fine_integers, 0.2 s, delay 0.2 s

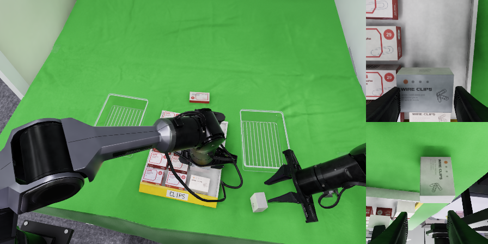R 210 -229 82, -15 65 -75, -97 -25 -2, 37. L 269 -48 75, 14 -1 -99, -7 -100 0, 50. Camera 12 -38 689, 51 8 -85, 15 -99 0
21002,-22907,8232,-20458,15685,7610,3701,26876,-4839,7464,31268,-1023,2154,4963

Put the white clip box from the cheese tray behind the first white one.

20373,-23446,7853,-20447,16122,7615,3700,26993,-5211,7379,31169,-893,2443,4336
